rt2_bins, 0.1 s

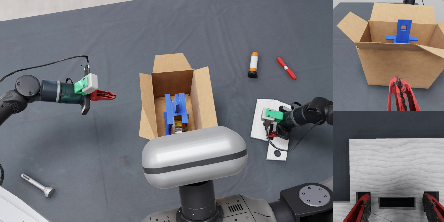R 322 -377 13, 17 34 -92, 89 -45 0, 54. L 450 141 256, -11 -92 -38, -99 11 1, 0. Camera -26 80 1287, 36 -8 -93, -22 -98 0

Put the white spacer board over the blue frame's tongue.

0 129 131 145 126 129 127 221 128 128 128 128 128 128 255
